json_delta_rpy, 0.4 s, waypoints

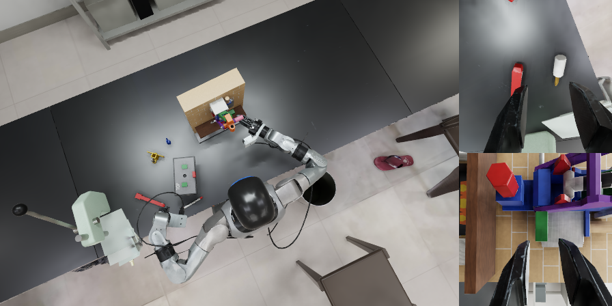R 349 -115 156, 83 56 0, 0 1 100, 25. L 118 330 69, 15 14 -98, -84 54 -5, 36. Camera 17 69 1189, 20 -8 -98, -41 -91 -1

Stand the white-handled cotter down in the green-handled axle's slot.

{"right": {"position": {"x": 0.2, "y": 0.1, "z": 0.2}, "grip": 0.31}, "left": {"position": {"x": -12.8, "y": 10.2, "z": -11.6}, "rotation": {"roll": 4.3, "pitch": 0.4, "yaw": -0.7}, "grip": 0.44}}
